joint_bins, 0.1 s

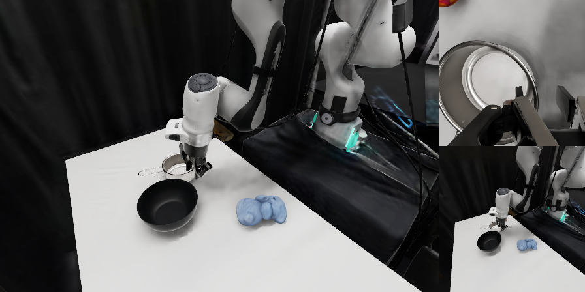R joints 1 28 -17 -133 -29 166 3, 504 -163 49, 5 -25 -97, -21 94 -26, 38. Camera 723 355 533, -44 -70 -56, -83 55 -3

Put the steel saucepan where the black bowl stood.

128 128 128 128 128 128 128 114
